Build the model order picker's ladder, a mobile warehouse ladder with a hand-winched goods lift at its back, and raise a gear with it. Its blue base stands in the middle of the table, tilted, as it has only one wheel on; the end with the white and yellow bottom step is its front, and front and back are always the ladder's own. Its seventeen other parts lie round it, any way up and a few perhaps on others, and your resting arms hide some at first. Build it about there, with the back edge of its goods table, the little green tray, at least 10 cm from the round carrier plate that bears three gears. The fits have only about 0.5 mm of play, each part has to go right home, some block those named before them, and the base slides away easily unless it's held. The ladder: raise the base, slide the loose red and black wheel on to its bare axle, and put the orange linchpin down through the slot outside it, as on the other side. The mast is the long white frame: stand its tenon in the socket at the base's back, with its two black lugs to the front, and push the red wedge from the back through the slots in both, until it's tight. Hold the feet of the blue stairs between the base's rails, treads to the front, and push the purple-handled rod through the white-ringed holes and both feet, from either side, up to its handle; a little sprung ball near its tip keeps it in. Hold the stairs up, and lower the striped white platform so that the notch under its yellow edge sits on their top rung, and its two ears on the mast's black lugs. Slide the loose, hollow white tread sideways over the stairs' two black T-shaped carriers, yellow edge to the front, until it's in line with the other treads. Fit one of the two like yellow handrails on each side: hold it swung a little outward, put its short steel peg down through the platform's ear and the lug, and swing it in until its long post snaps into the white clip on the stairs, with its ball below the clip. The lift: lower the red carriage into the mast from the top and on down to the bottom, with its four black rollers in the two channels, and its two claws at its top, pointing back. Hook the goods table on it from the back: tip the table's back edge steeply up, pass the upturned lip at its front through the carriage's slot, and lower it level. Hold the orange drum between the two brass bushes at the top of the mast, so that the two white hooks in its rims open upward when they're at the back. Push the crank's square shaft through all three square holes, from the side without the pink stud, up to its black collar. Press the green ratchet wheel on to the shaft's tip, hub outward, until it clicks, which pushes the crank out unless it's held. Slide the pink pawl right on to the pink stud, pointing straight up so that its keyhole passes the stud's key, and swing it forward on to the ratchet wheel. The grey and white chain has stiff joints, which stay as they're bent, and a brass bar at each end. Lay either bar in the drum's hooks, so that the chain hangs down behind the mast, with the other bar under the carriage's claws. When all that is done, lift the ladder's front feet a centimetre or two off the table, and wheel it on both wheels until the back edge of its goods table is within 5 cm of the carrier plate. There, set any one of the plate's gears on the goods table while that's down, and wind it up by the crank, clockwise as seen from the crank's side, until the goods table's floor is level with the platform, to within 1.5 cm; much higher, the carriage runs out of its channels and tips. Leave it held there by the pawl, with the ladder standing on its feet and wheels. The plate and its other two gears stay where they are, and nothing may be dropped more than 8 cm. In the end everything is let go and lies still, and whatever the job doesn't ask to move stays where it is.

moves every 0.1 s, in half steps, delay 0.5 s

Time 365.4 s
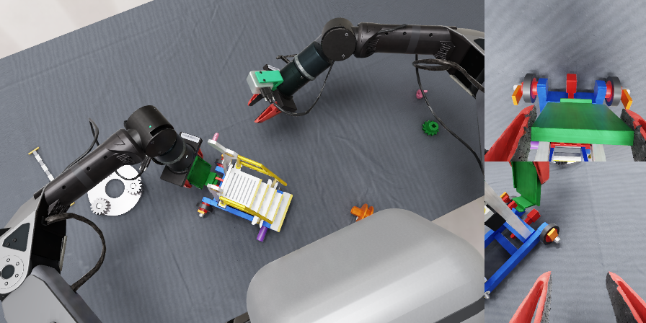C576 R504696331434567466467515593042 L470704298517598495535499594062

L504502495
L504502495
hold
hold
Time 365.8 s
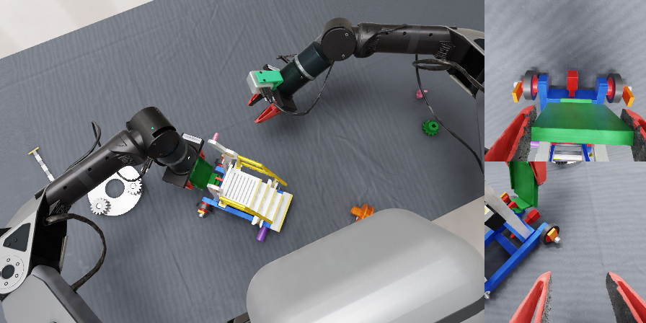C576 R504696331434567466467515593042 L471704297517598495535499594062

hold
hold
hold
hold
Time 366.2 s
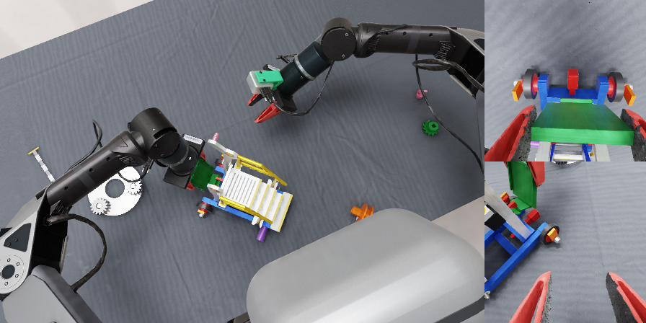C576 R504696331434567466467515593042 L472704297517598494536499593062

hold
L498500499
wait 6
L502500501
L503500499
L505500498
L505500498
L505500498
L505500498
L505500498
L505500498
L508498497
L508496497
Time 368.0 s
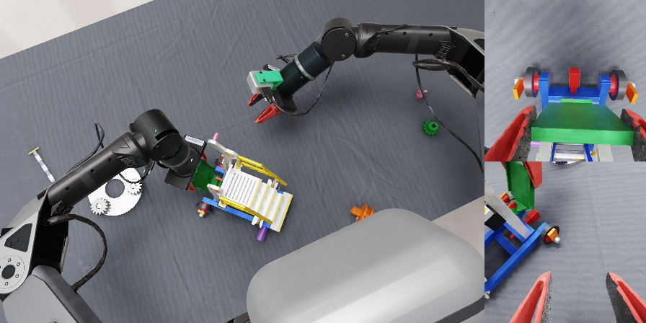C576 R504696331434567466467515593042 L472704296517598494536499593062

L505496498
L504496500
hold
hold
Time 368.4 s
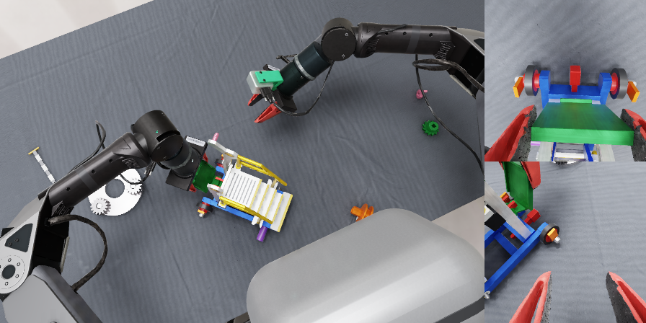C576 R504696331434567466467515593042 L473704296517598494535500594062

hold
L502500501
hold
L500500500
